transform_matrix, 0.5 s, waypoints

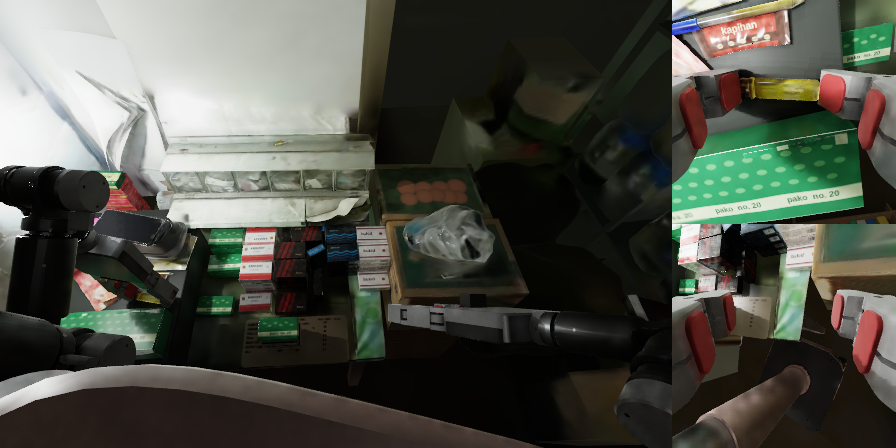R 351 -102 209, 28 51 -82, 32 -85 -42, 106. L 285 528 118, 0 1 -100, 0 -100 -1, 66. Base. Head 12 54. Camera 79 17 878, 56 12 -82, 21 -98 0
right matrix: 0.905 0.322 0.278 0.351 0.147 -0.850 0.506 -0.102 0.399 -0.417 -0.817 0.209; gripper: 0.106
left matrix: 1.000 0.001 0.001 0.285 0.001 -1.000 0.013 0.528 0.001 -0.013 -1.000 0.118; gripper: 0.066
base: 0.000 0.000 0.000
head: 0.209 0.942

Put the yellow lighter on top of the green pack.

left matrix: 1.000 0.001 0.001 0.283 0.001 -1.000 0.013 0.528 0.001 -0.013 -1.000 0.134; gripper: 0.061
